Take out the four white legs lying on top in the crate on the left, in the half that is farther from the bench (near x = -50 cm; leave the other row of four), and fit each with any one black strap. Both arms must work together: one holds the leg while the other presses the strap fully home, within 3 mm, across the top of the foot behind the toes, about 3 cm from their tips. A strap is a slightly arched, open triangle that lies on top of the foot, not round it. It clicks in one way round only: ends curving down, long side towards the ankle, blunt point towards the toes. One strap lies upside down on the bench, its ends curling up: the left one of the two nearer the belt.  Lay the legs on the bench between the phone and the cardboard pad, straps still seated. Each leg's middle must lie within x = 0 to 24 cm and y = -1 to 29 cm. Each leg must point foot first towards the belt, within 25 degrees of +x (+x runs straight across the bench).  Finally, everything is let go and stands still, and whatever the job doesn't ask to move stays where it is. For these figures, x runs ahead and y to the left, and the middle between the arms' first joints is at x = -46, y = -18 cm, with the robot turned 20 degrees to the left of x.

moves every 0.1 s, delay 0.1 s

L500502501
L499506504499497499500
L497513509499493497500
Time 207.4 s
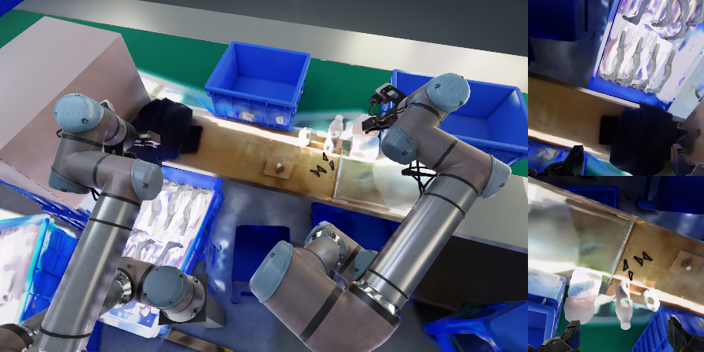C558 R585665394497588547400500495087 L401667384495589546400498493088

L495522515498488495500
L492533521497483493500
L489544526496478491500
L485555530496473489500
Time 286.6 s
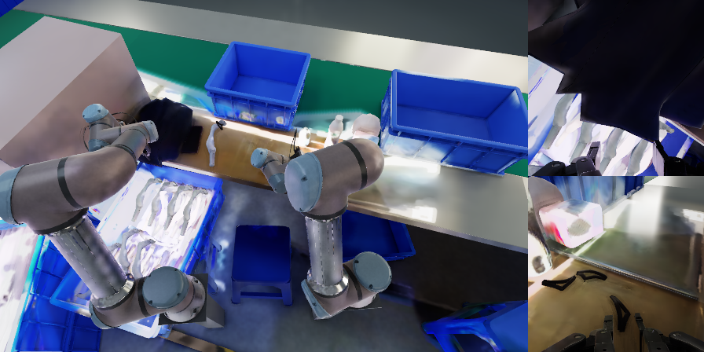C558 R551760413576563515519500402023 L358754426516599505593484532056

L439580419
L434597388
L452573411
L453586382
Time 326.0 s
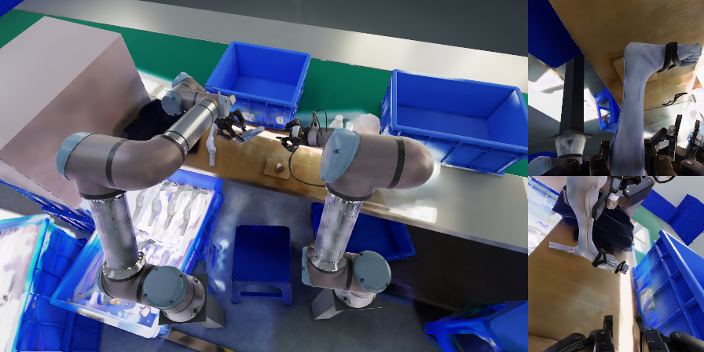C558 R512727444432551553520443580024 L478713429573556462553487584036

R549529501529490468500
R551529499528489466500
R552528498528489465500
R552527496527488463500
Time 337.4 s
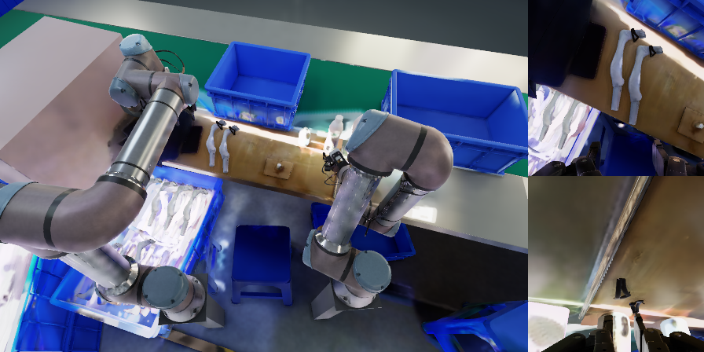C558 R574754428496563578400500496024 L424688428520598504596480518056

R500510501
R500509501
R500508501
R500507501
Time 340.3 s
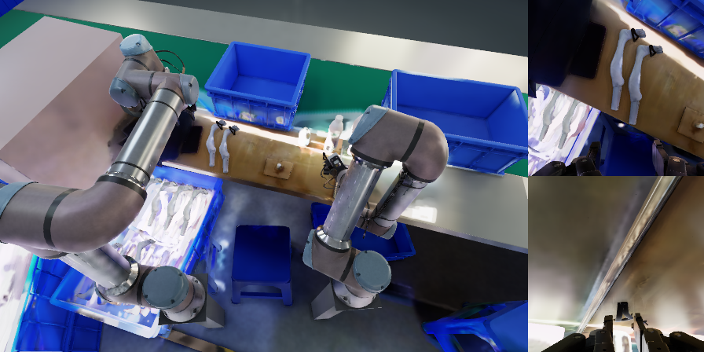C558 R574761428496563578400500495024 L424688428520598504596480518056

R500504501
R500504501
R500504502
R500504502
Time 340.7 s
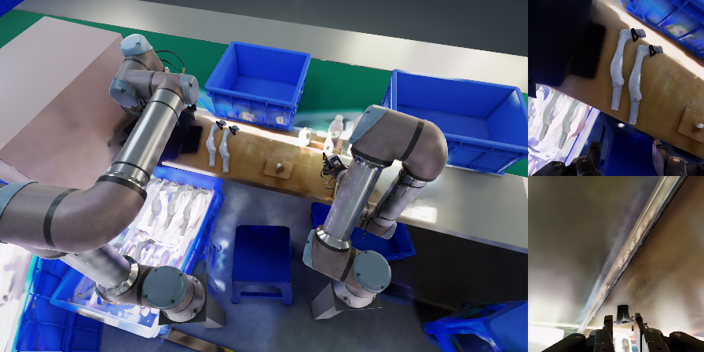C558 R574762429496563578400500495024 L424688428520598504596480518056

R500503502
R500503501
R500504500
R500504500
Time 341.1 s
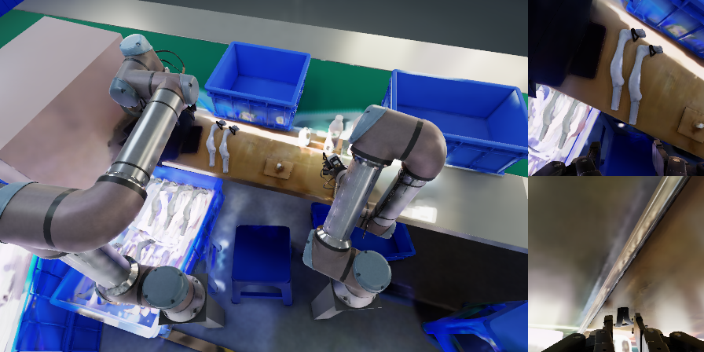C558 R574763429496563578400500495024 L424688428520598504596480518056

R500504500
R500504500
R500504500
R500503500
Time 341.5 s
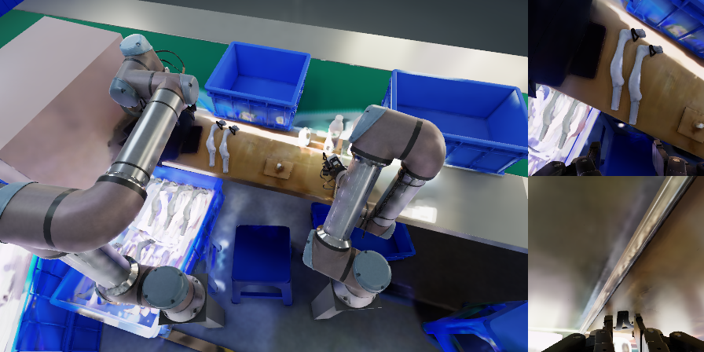C558 R574764429496563578400500495024 L424688428520598504596480518056

R500503500
R500504500
R500500500
hold
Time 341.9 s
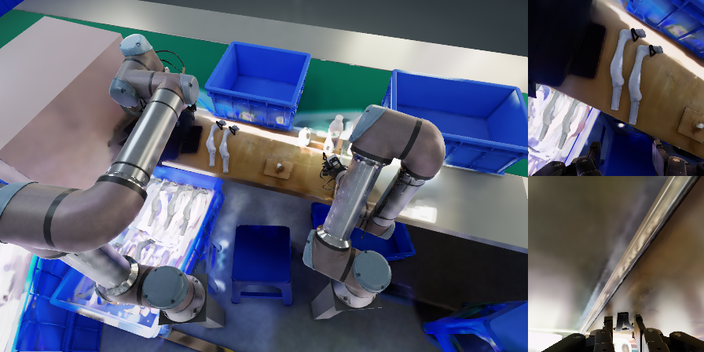C558 R574764430496562578400500495024 L424688428520598504596480518056

R500499499
R500498499
R500497499
R500496499
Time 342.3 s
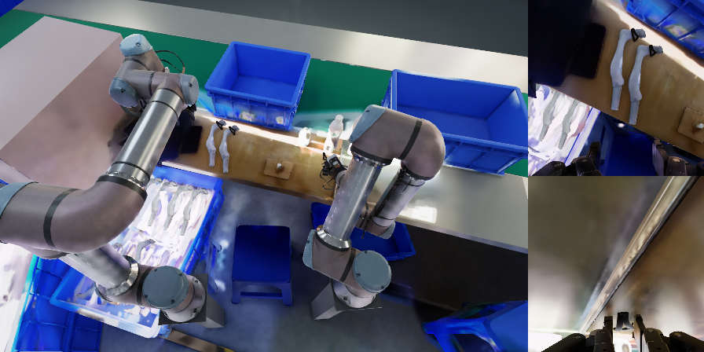C558 R574764430496563578400500495024 L424688428520598504596480518056

R500496499
R500497500501500500486
R500499500501500500486
R500499500501500500486
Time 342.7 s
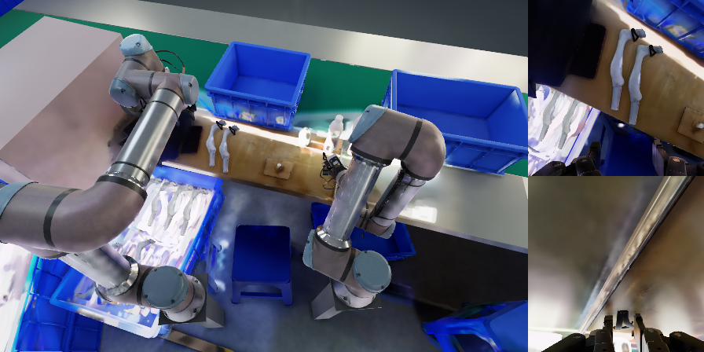C558 R574764429496563578400500495024 L424688428520598504596480518056

hold
R501501499500500500493
hold
hold
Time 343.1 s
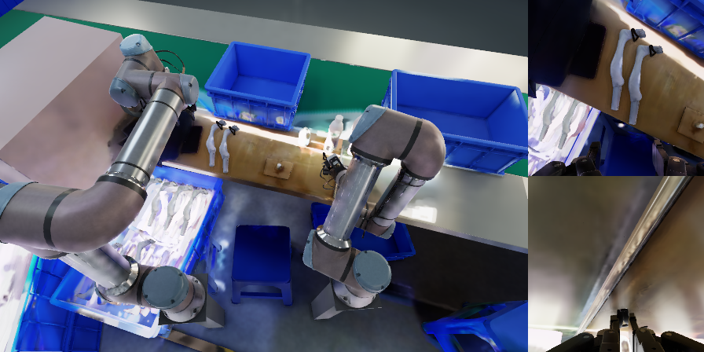C558 R574763430496562578400500495012 L424688428520598504596480518056

hold
R500498499
R500496500
R500496500
R500496500
R500496500
R500496501
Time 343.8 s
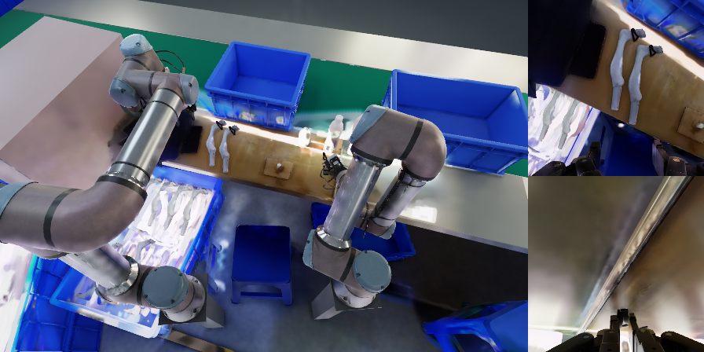C558 R574763429495563578400499495012 L424688428520598504596480518056

R500497501
hold
hold
hold
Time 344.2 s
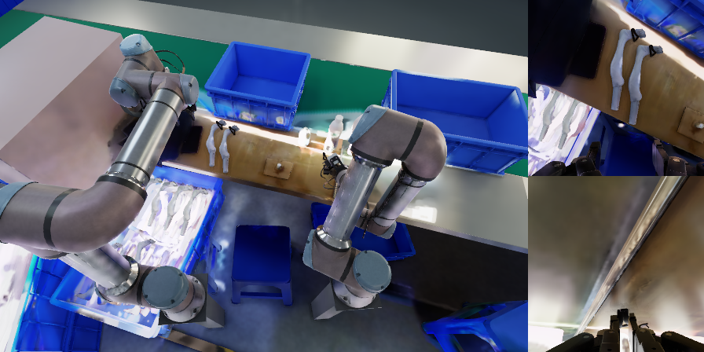C558 R574762429496562578400500495012 L424688428520598504596480518056

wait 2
R497501496500508500500
R493501491500516500500
R490501487500523500500
R487502484500528500500
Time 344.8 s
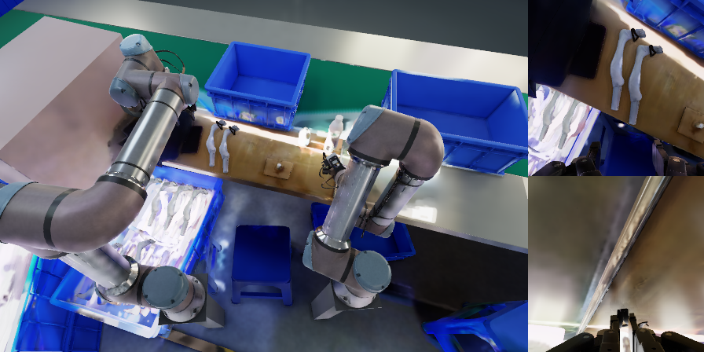C558 R573762429500562578400500500012 L424688428520598504596480518056

R486501482500531500500
R486501482500532500500
R486500482500533500500
R486500482500533500500
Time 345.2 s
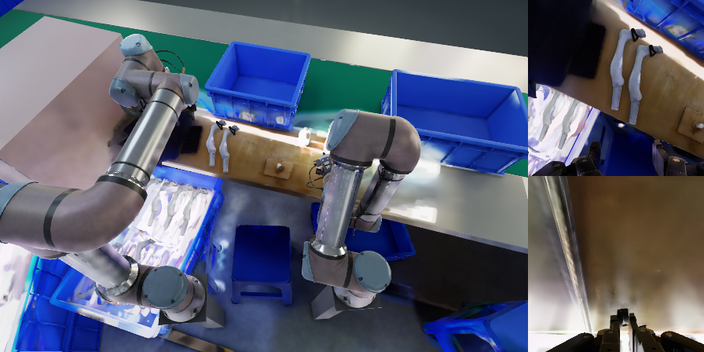C558 R570763425519563575403500524012 L424688428520598504596480518056

R485498482501533500500
R485498482501533500500
R485498483501533500500
R485498483501533499500
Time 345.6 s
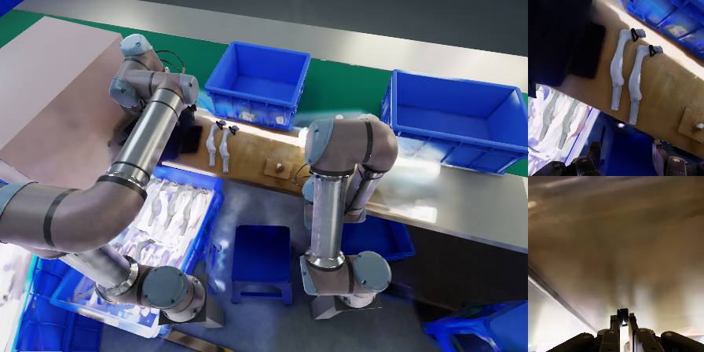C558 R567763421539563567413500550012 L424688428520598504596480518056

R485497483501532499500
R485497483501532499500
R485497484501532499500
R485497484501532499500
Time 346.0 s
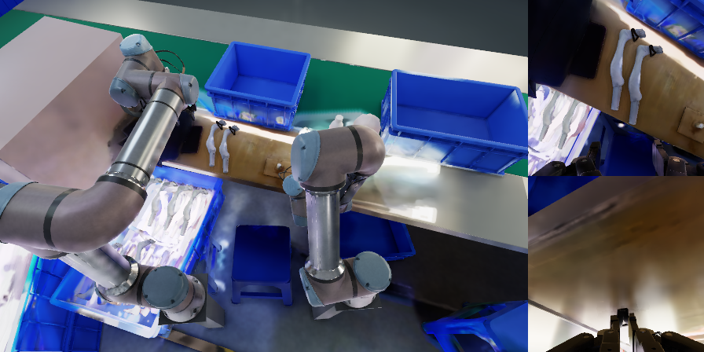C558 R563763417556563554430500572011 L424688428520598504596480518056

R487497486501533499500
R489497488501533499500
R492497492500533499500
R495497495500533499500
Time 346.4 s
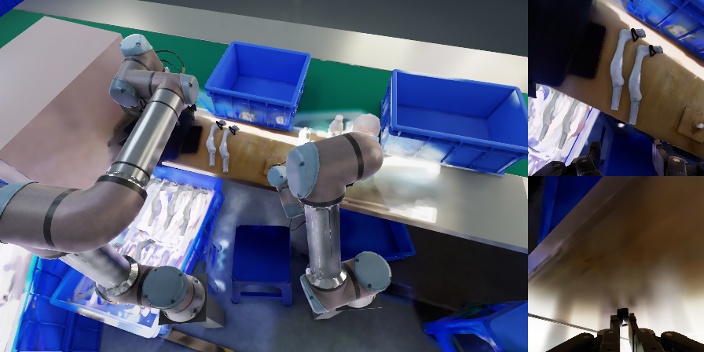C558 R559763414568563537452500588011 L424688428520598504596480518056

R497497498500533499500
R498497499500533499500
R499499500500525499500
R499501499500517499500
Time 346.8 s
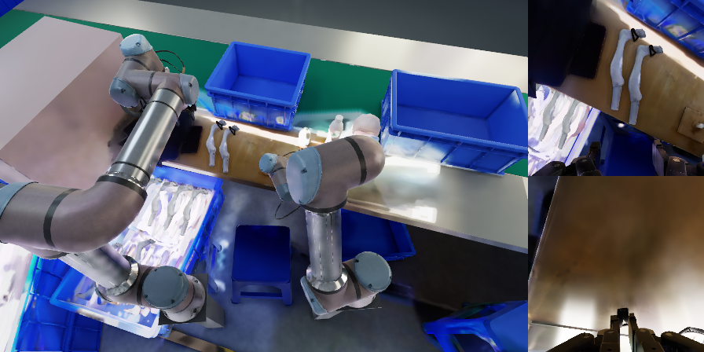C558 R558763413575563519475500597011 L424688428520598504596480518056

R500501499500510500500
R501503499500505500500
R501503499
R501503499
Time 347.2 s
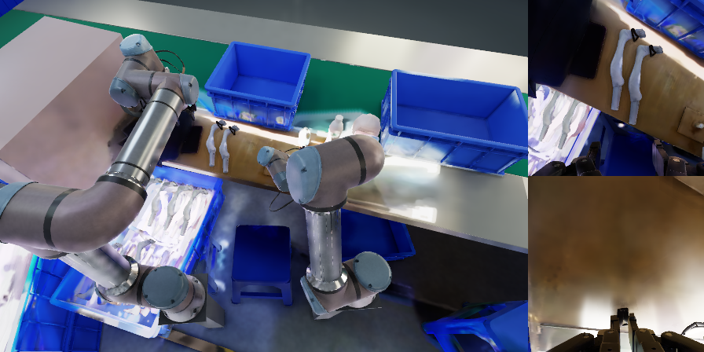C558 R558763413578562509489500599011 L424688428520598504596480518056

R501503499500500500512
R501502499499500500512
R500502500500500500512
R500501500500500500512
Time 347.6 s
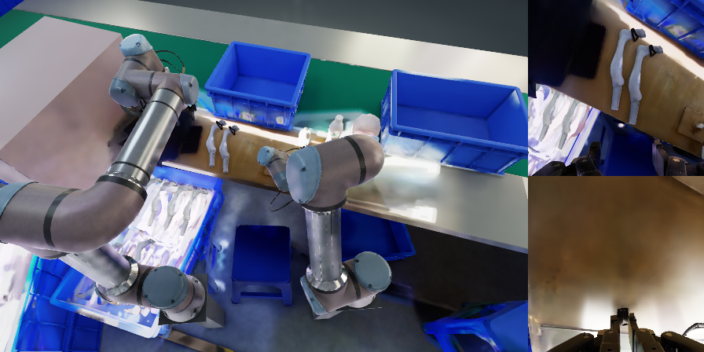C558 R558763413578562508489500599011 L424688428520598504596480518056

R500500500500500500508
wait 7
R500494500
R500488500
R500481500
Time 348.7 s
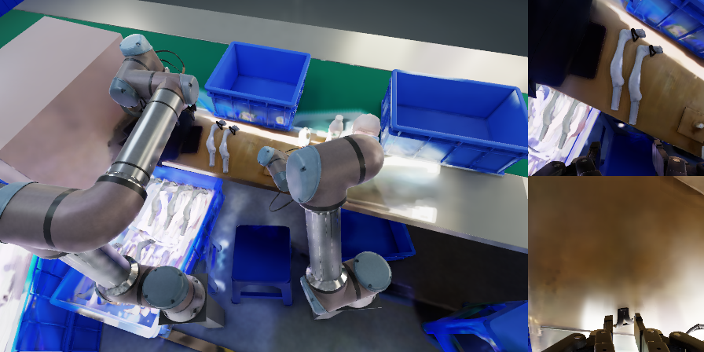C558 R558763413578562508490500599024 L424688428520598504596480518056

R500476500
R501479501500501507500
R503483501500501515500
R504489501500502522500
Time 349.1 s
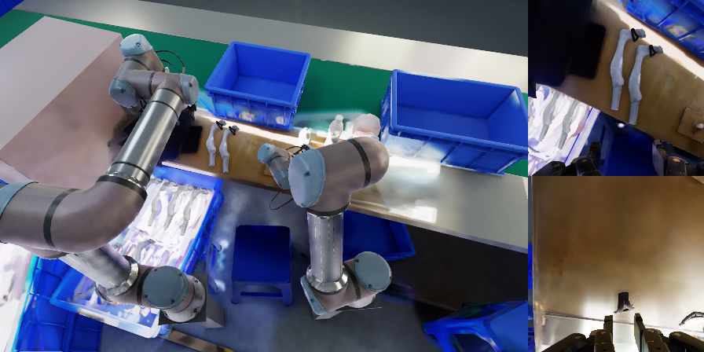C558 R558758413577564508490500599024 L424688428520598504596480518056

R505493500500503526500
R505495500500503528500
R505495500501503530500
R505495500501503530500
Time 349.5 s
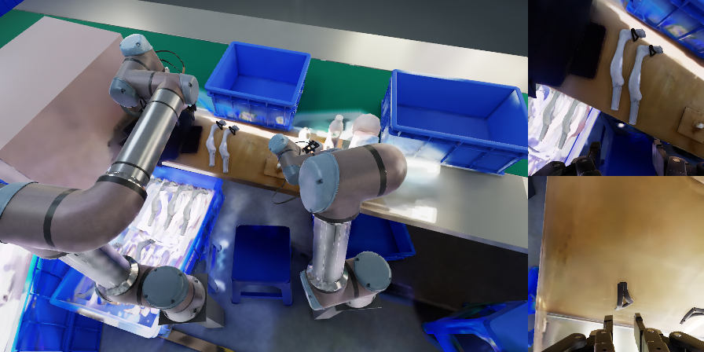C558 R560757413563578506492498600024 L424688428520598504596480518056

R505495500501503531500
R505495500501503531500
R505495500501504531500
R505495500501504530500
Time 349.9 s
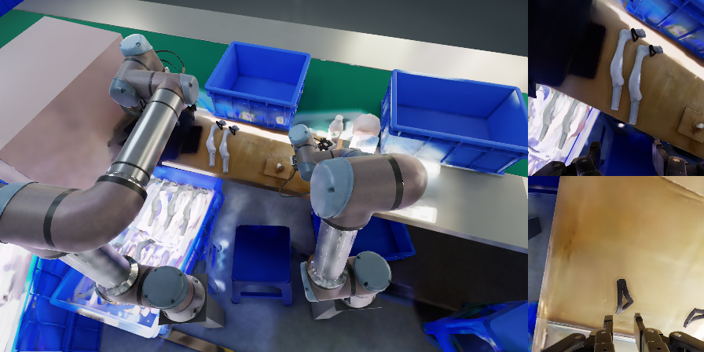C558 R561756413541591506496496600024 L424688428520598504596480518056

R505495501501504530500
R505494501501503530500
R505494500501503530500
R505497500501503531500
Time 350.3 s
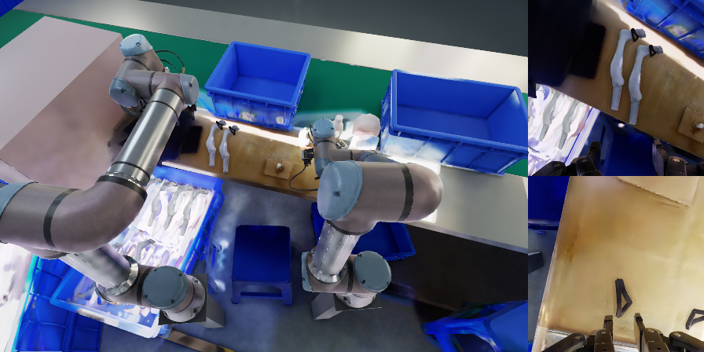C558 R562755412517598506501494600024 L424688428520598504596480518056

R505500500501504531500
R505503500500504531500
R505504500500504531500
R505505500500504531500
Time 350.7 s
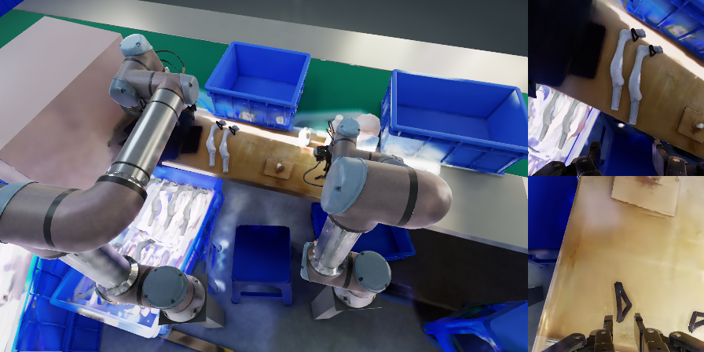C558 R563755412492599507505494600024 L424688428520598504596480518056

R505505500501504530500
R504504500501503523500
R504505500501503522500
R503505500500502520500
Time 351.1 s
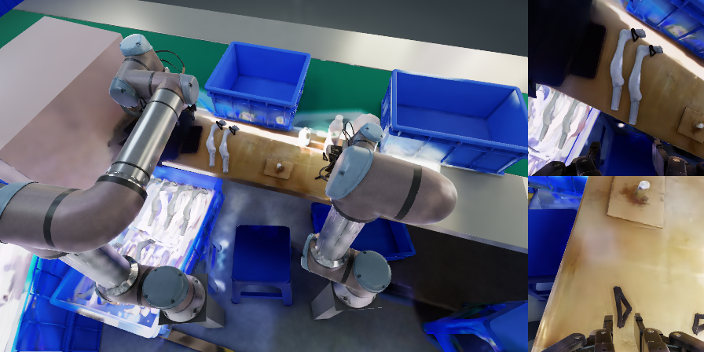C558 R565756412469595508510494599024 L424688428520598504596480518056

R503505500500502519500
R503505500500502519500
R503504500500502518500
R504504501500502517500
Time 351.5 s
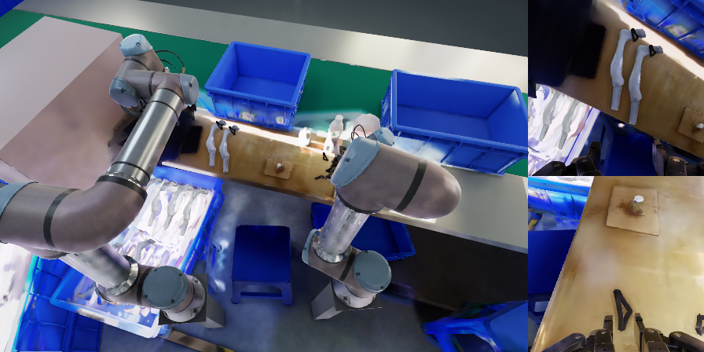C558 R565757412456589510512495599024 L424688428520598504596480518056

R504503501500502515500
R503503501500502514500
R503503501500502513500
R503503501500502513500
